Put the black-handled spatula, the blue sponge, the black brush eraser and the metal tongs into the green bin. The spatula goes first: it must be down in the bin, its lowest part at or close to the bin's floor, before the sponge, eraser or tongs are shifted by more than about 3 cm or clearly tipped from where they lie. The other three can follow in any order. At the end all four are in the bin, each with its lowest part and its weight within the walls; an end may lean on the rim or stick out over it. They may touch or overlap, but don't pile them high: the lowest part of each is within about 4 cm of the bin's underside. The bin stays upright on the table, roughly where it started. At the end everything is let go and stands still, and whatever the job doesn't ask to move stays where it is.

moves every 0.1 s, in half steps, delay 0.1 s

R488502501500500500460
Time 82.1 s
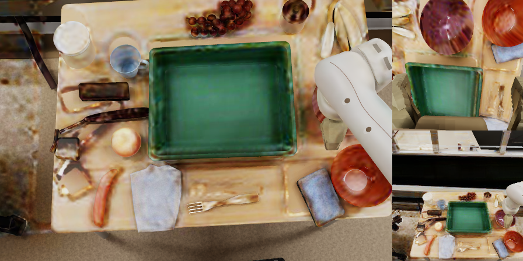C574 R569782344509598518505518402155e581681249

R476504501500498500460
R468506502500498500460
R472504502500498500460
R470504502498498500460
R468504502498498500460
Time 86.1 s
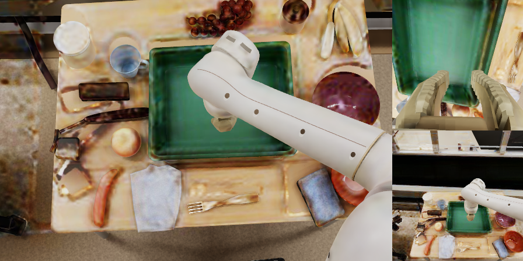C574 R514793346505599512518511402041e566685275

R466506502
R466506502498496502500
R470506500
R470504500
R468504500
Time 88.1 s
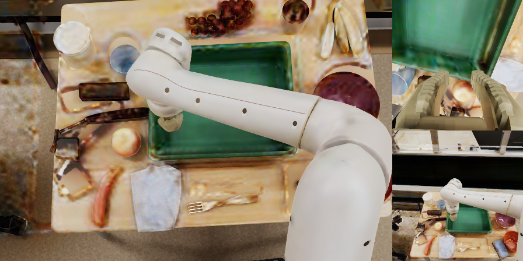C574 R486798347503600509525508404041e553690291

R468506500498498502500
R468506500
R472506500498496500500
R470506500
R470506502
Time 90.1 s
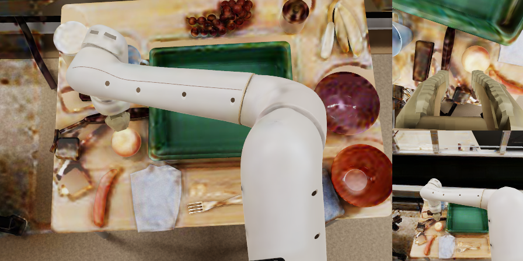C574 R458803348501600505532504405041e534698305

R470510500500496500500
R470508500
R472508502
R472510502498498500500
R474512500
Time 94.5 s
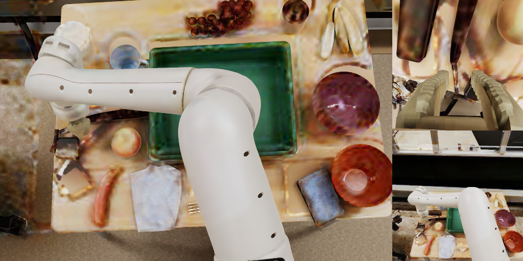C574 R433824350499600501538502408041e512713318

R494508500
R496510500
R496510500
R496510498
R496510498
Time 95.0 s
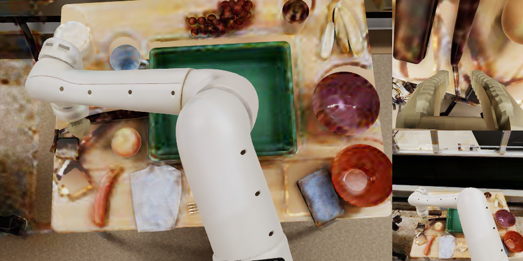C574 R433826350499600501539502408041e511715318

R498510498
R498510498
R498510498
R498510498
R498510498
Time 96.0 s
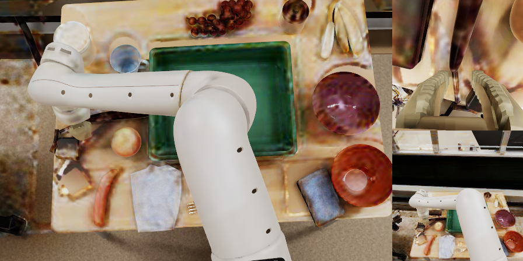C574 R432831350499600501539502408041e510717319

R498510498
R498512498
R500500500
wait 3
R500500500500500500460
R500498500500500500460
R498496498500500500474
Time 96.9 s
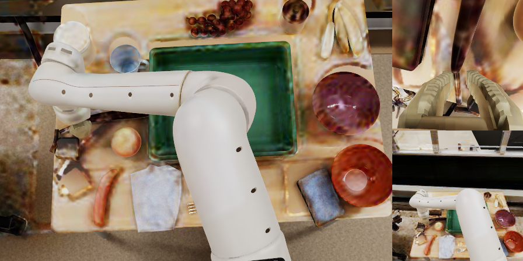C574 R432831351499600502539502408018e510718319

R498498500500500500489
R498498500500500500489
R498498500500500500489
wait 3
R492482500
R486468499
R486458499
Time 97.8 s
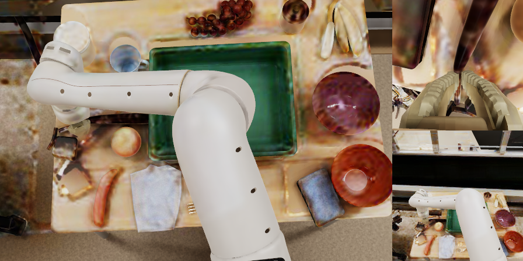C574 R432829351500600501539501408011e510717319

R492458500
R496444502
R500432502
R517430511502502502490
R535438516502506502490
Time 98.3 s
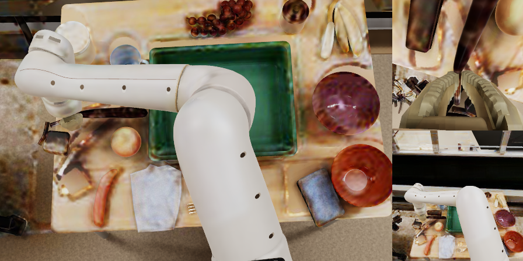C574 R431816351499600501539501408011e510710317

R539462516
R533482512
R529492510500502500490
R529492510500504500490
R529492510
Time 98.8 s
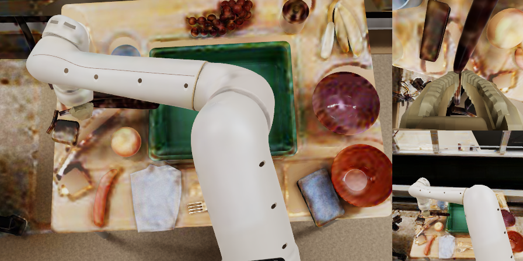C574 R438809354499600502535502407011e517706314

R531494510500504498490
R531498510
R531500512500504500490
R533500512500504500490
R533498512500506500490e516488493
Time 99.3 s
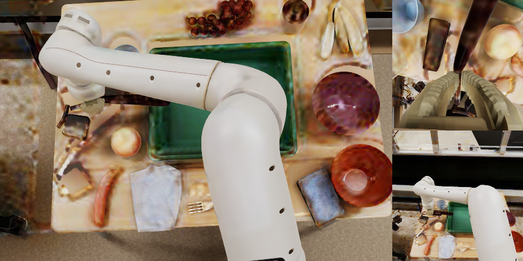C574 R445808356499600502533502406011e521705313

R531498512e514488493
R533500512500504500490
R533502512
R533502512500504500490
R531502512500506500490
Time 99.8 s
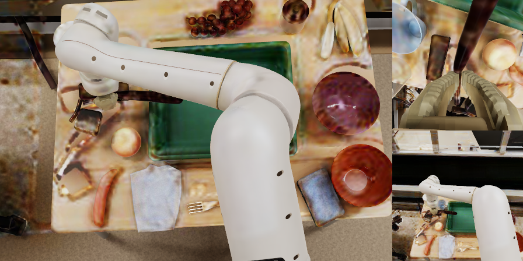C574 R452807359499600502530502405011e525703311

R531502512
R531502514500506500490
R531502514500506500490
R531502512
R531502512500504500490
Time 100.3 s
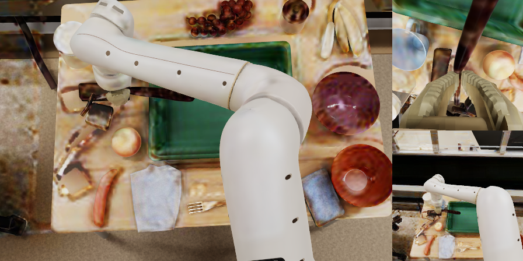C574 R458807362499600502526502404011e529703310

R531502512500506500490
R533502514500506500490
R533502514500506500490
R533502512
R531502512500504500490
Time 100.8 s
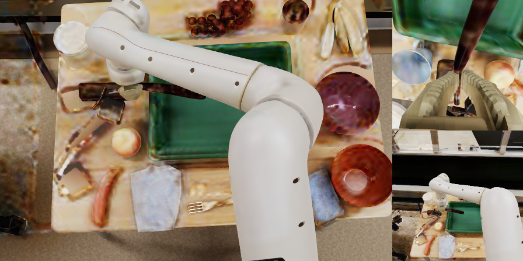C574 R465807365500600502522502403011e532703309

R533502512500506500490
R533502512500506500490
R533502512500506500490
R533502512
R531502512500504500490
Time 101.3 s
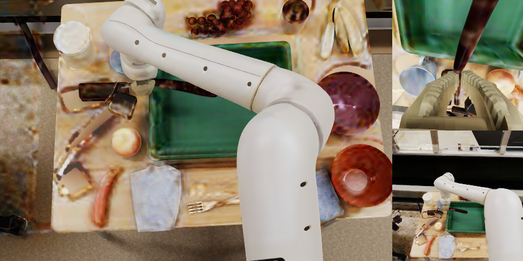C574 R472807368500600502519502402011e536703308

R531502512500506500490
R533502510
R535502510500506500490
R533502512500506500490
R531502512500506500490
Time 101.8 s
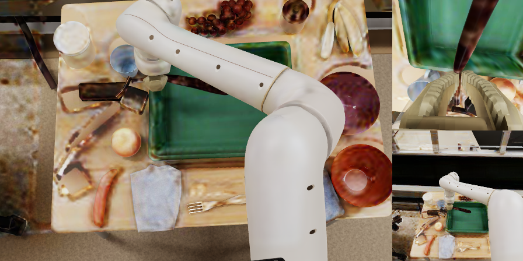C574 R479807370499600502515502401011e539704307

R533502510
R533502510500504500490
R533502512500506500490
R533502512
R533502510500506500490
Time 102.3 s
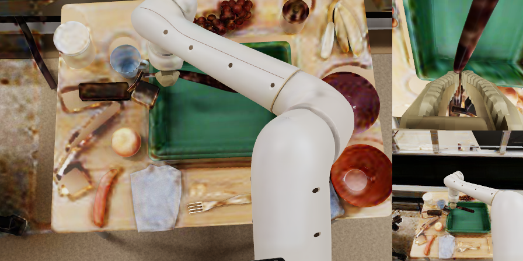C574 R486807373499600502512502401011e542704306

R533504510500506498490
R533504512
R533506512498504500490
R535506510
R533506510500506500490e508496496
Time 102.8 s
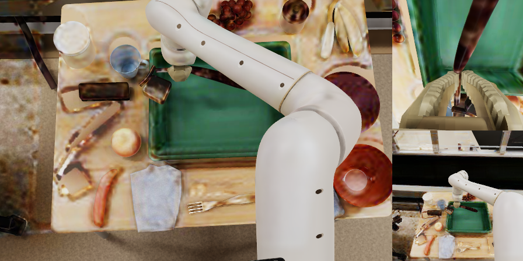C574 R493808376500600502508502400011e544705306

R531508510e506498496
R529510510
R525514510500504500490
R531516512
R529516510
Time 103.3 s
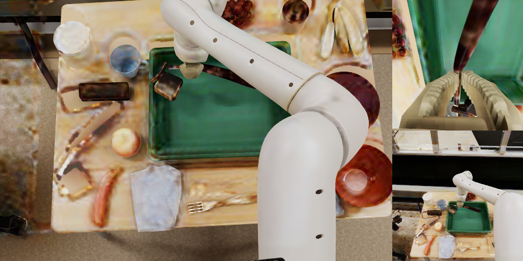C574 R499810378500600502505502400011e546706306

R526520508500504500490
R522526507
R520528507500504500490
R520528505
R520526505500504500490
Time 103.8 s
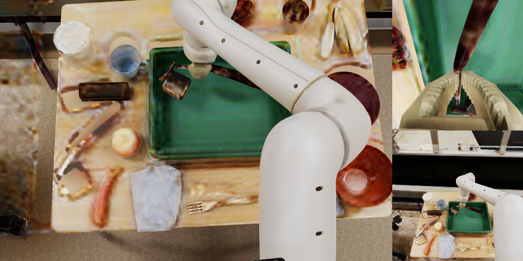C574 R504815380500600502503502400011e547709307

R516526505
R512526503
R510524503
R508522500
R508520502
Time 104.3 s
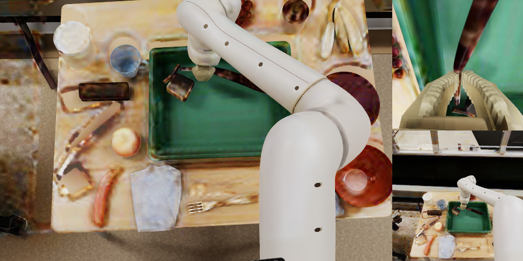C574 R505821381500600502501502400011e548712307

R508518500
R508516500
R506514500
R506512500
R506512500
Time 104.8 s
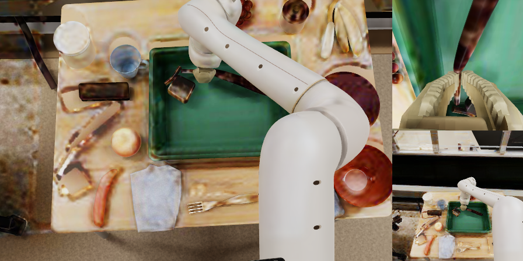C574 R506824381500600502501502400011e548714308

R506512502
R506514502
R504512502
R502512500
R502512500
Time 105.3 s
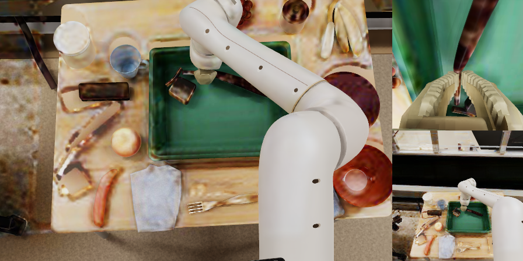C574 R506827381500600502501502400011e548716309

R502512500
R502514500
R502514500
R502510500
R502506500500500500517
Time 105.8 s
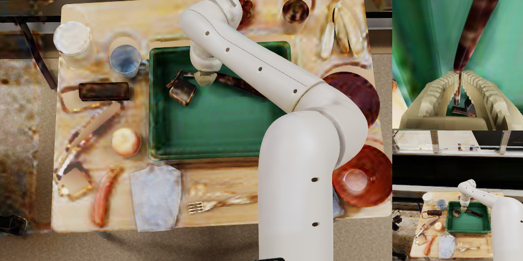C574 R507829381500600501501501400011e548717309

R502506502502500500517
R502504502502500500513
R502504498
R502504496
R502504496
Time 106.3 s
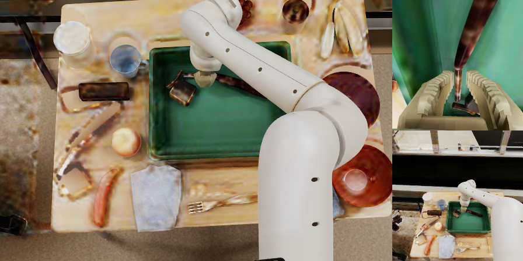C574 R506829381500600502501502400026e548717309

hold
hold
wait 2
R500478500
R500456500
R500434496
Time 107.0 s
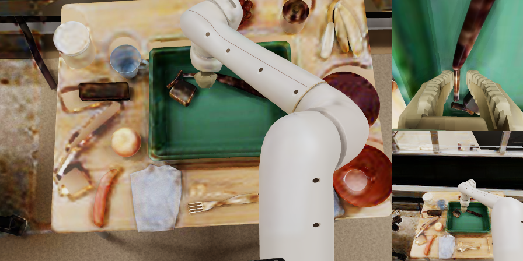C574 R507827381500600502501502400026e549716308

R501428488
R503432476500498500500
R506438464
R506458464500498500515
R506474470500498500515
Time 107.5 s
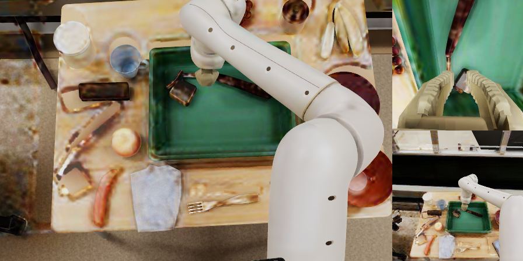C574 R507813375500600502502502400029e552706302

R504486472500498500509
R504486474
R505486476
R505490476
R504494472500498500500
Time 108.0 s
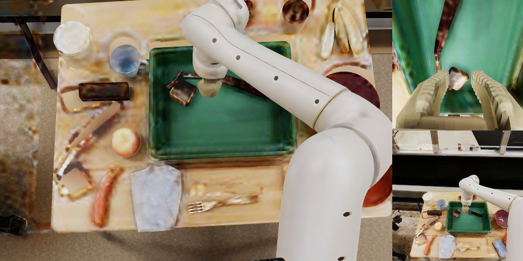C574 R508809368500600502503502400041e556701297

R504496472
R506494472
R506494474500498500500
R506496474
R504498472
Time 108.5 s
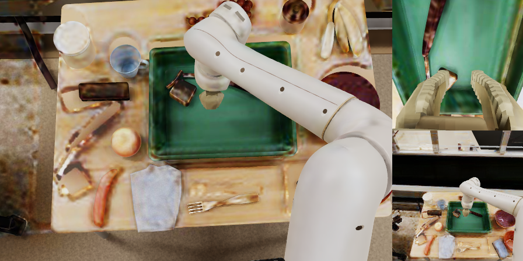C574 R509809361500600501505501400041e559698293

R506498472502498500500
R506496472
R506496472
R506496474500498500500
R506498474
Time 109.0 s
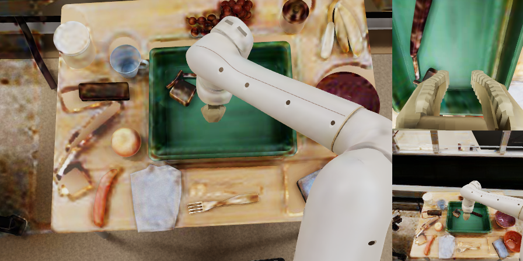C574 R510809353500600502506502400041e562695288

R504498472500498500500
R504498470
R506496474500498498500
R506496474
R504496472500498500500
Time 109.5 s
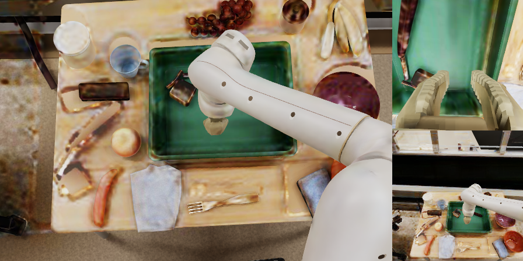C574 R511809346500600502508502400041e564693284

R506498472
R506498472500498500500
R504498472
R504498474502498500500
R506498472
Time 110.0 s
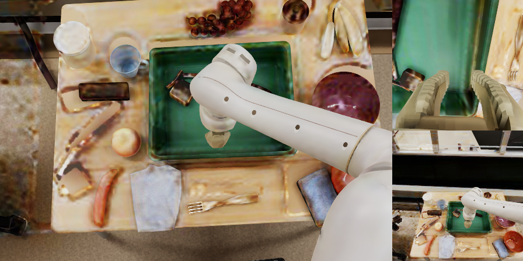C574 R512809340500600502509502400041e566690281

R506496470500498500500
R506496472
R504498474500498500500
R504498472
R504498472500498500500
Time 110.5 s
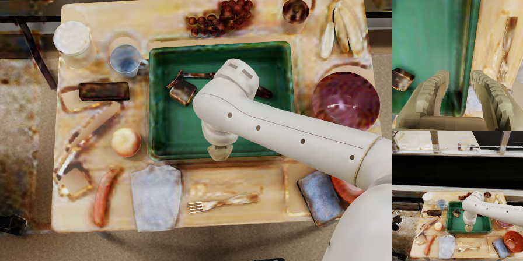C574 R513809332500600502511502401041e568688276

R506498472
R506498472500498500500
R506496472
R504498472
R504498472500498500500
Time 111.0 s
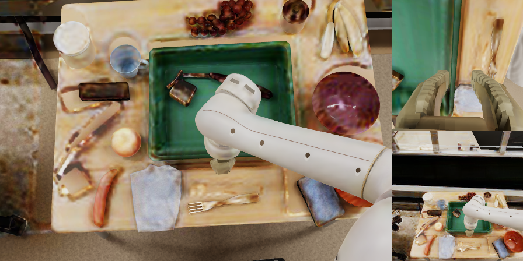C574 R514809325500600502512502401041e570686271

R504498472
R506498472
R506498472500498500500
R504500472
R504504472
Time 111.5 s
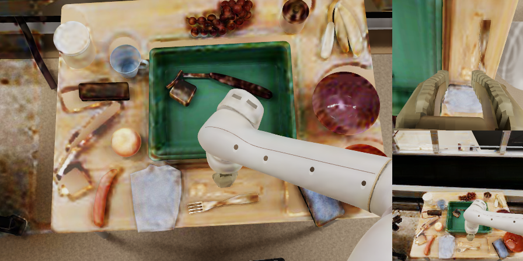C574 R515809318500600502514502401041e571684267

R504506472500498500500
R506504472
R506504474
R505508476502498500500
R503514478
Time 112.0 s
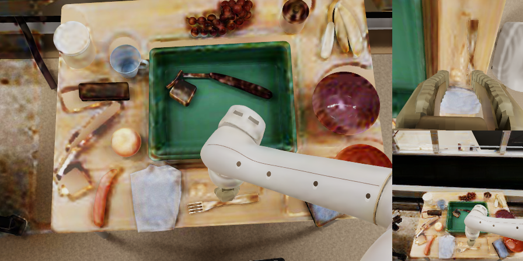C574 R516811311500600502515502401041e573683264

R503516478
R503518478500498500500
R503516478
R503518484
R503520490
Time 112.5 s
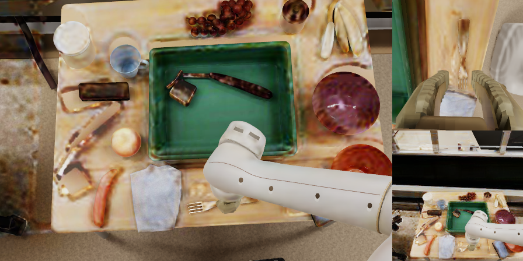C574 R517815306500600503517503401041e574683263

R500520492
R502518492498498500500
R502518494
R502516496
R500514496
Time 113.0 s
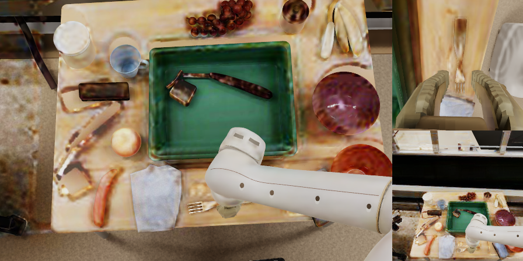C574 R517819304499600502518502402041e575686264

R500512496
R500512496
R500512498
R500512498
R500512498
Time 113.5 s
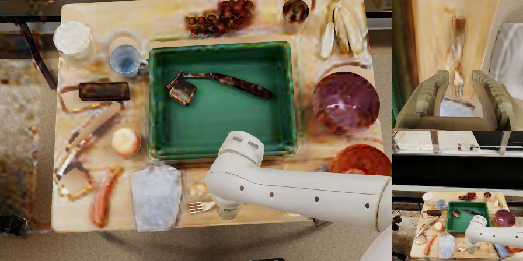C574 R517822304499600502518502402041e575687266

R502510498
R500510500
R500512500
R500512500
R502512498
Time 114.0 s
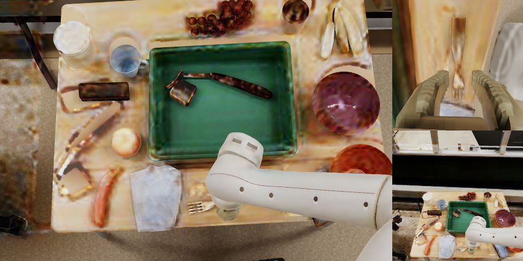C574 R517824303499600502518502402041e575689267

R500512500
R500508500
hold
hold
hold
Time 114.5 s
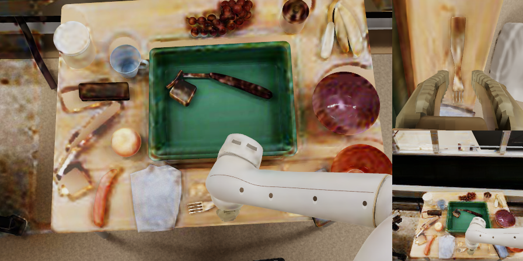C574 R517826303499600502518502402041e575690268

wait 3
R500504500
R500508500
R500510500
R500508498
R500508498
R500510498
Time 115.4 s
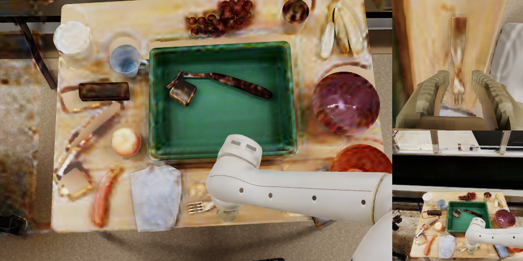C574 R517828304499600502518502402041e575691270

R500510498
R500508498
R500508498
R500510498
R500512498
